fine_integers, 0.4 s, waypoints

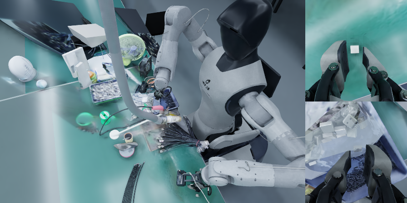R 313 -201 33, 6 -19 -98, -58 -80 13, 18. L 340 363 24, 27 -13 -95, -46 -89 -1, 20. Camera 621 552 1121, -20 -55 -81, -94 34 0
31281,-20103,3276,28280,-8970,1677,1783,34003,36316,2408,29576,-7159,4561,2003

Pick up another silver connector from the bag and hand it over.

31279,-20418,2166,28261,-8939,1638,1702,33985,36401,3662,29564,-7165,4560,1893
